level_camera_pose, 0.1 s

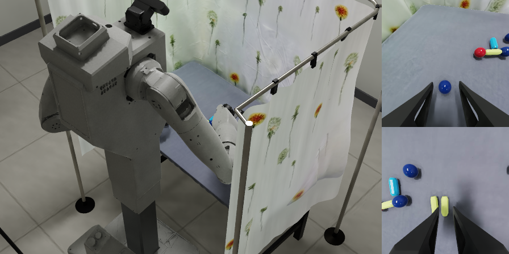R 191 1935 1837, 17 93 32, 71 11 -70, 28. L -124 1928 1940, 38 67 64, 86 0 -51, 53. Base. Head 0 57. Camera 1989, 0 72 70, 100 0 0
R548984709517593532571511430028 L469982735538567564586500449053 B500500500 E500500

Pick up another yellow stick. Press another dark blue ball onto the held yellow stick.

R548984709517593532571511430030 L469982735538567563586499449054
